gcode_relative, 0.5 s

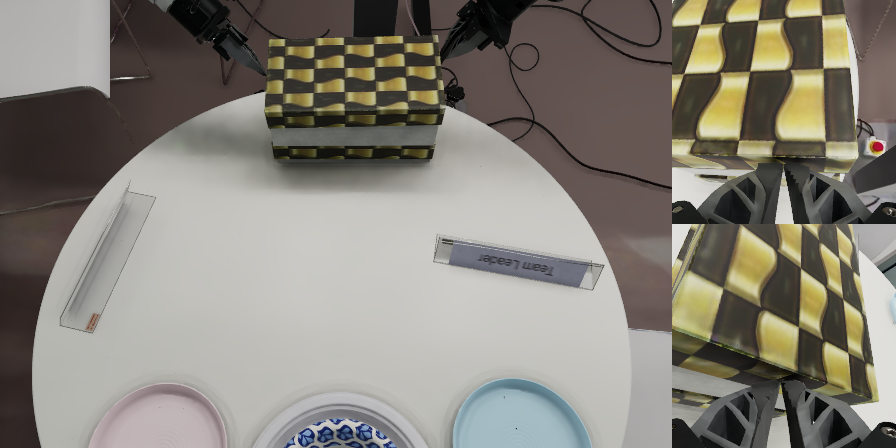R 297 -201 146, 40 68 -61, 82 3 57, 0. L 282 98 161, 11 -59 -80, -99 -6 -9, 0. Camera 964 -94 803, -50 1 -87, 2 100 0

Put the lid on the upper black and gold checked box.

T1 G91 G1 X-0.5 Y0.6 Z-27.6 A-0.7 B-2.4 C-0.1 S0.0
T2 G91 G1 X-0.8 Y1.1 Z-33.5 A-1.0 B-2.3 C0.2 S0.5
